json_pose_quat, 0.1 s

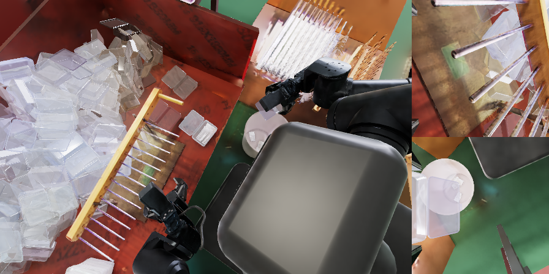R 147 -427 -25, 14 0 -99, 91 -40 13, 86. L 302 97 76, 65 -17 -74, -25 -97 1, 106. Camera 171 38 798, 15 -22 -96, -83 -55 0
{"right": {"position": [0.147, -0.427, -0.025], "rotation": [0.039, 0.836, 0.545, 0.062], "gripper": 0.086}, "left": {"position": [0.302, 0.097, 0.076], "rotation": [0.050, 0.925, -0.114, 0.358], "gripper": 0.106}}

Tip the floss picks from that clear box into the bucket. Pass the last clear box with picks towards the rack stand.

{"right": {"position": [0.150, -0.402, 0.016], "rotation": [-0.002, 0.871, 0.461, 0.169], "gripper": 0.073}, "left": {"position": [0.298, 0.109, 0.077], "rotation": [0.046, 0.927, -0.110, 0.355]}}
